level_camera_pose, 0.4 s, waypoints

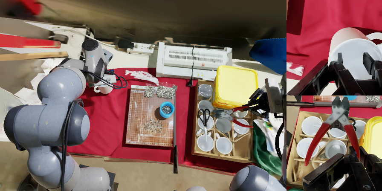R 454 931 308, -55 84 3, 1 -3 100, 13. L -218 1119 522, 0 100 -2, -98 0 -20, 41. Camera 1212, 0 93 37, 100 0 0
R614733327445584503501497600013 L445780381500600498402500480041

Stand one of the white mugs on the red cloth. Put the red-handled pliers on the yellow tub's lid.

R619733337437577504505498600000 L441778374500600500402500518064
